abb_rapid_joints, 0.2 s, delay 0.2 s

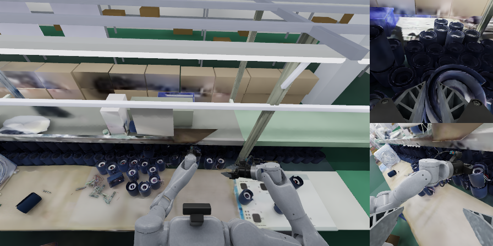R joints 16 14 -1 -122 97 59 36, 323 -202 451, 34 77 -54, 66 -60 -45, 82. L joints 56 -92 -54 -77 -46 42 45, 617 -27 213, 82 -9 -57, -8 -100 5, 16. Camera -113 69 1314, 69 -3 -72, -1 -100 3
T_ROB_R: MoveAbsJ [16.5,13.8,-1.1,-122.1,97.0,59.0,36.5], vmax, fine, tool0;
T_ROB_R: g_MoveTo 81.5;
T_ROB_L: MoveAbsJ [56.1,-92.2,-54.2,-77.0,-45.6,42.0,45.3], vmax, fine, tool0;
T_ROB_L: g_MoveTo 15.5;

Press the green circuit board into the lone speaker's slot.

T_ROB_R: g_MoveTo 82.6;
T_ROB_L: MoveAbsJ [54.8,-92.7,-54.7,-75.3,-46.5,43.2,45.7], vmax, fine, tool0;
T_ROB_L: g_MoveTo 0.0;
